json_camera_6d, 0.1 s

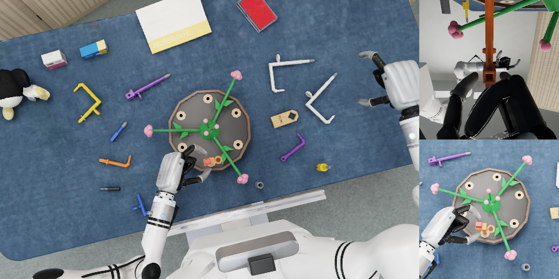R 383 -149 777, -65 -15 75, -16 -93 -32, 100, tips -28 71 139, -35 165 137, -30 83 79, -44 83 63, -60 81 54. L -7 62 847, 98 -22 4, -22 -97 10, 32, tips 19 95 124, 42 124 140, 32 81 77, 43 81 61, 56 86 48. Camera 1008, 0 -10 -99
{"right": {"position": [0.383, -0.149, 0.777], "rotation": [-0.745, 0.330, -0.579, -0.161, -0.932, -0.324], "gripper": 0.100, "thumb": [-0.028, 0.071, 0.139], "index": [-0.035, 0.165, 0.137], "middle": [-0.030, 0.083, 0.079], "ring": [-0.044, 0.083, 0.063], "little": [-0.060, 0.081, 0.054]}, "left": {"position": [-0.007, 0.062, 0.847], "rotation": [-0.014, 0.105, 0.994, -0.220, -0.970, 0.099], "gripper": 0.032, "thumb": [0.019, 0.095, 0.124], "index": [0.042, 0.124, 0.140], "middle": [0.032, 0.081, 0.077], "ring": [0.043, 0.081, 0.061], "little": [0.056, 0.086, 0.048]}}

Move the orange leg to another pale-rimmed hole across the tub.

{"right": {"position": [0.383, -0.149, 0.777], "rotation": [-0.745, 0.330, -0.579, -0.161, -0.932, -0.324], "gripper": 0.100, "thumb": [-0.028, 0.071, 0.139], "index": [-0.035, 0.165, 0.137], "middle": [-0.030, 0.083, 0.079], "ring": [-0.044, 0.083, 0.063], "little": [-0.060, 0.081, 0.054]}, "left": {"position": [-0.004, 0.061, 0.850], "rotation": [-0.013, 0.106, 0.994, -0.222, -0.970, 0.101], "gripper": 0.031, "thumb": [0.019, 0.095, 0.124], "index": [0.042, 0.124, 0.140], "middle": [0.032, 0.081, 0.077], "ring": [0.043, 0.081, 0.061], "little": [0.056, 0.086, 0.048]}}
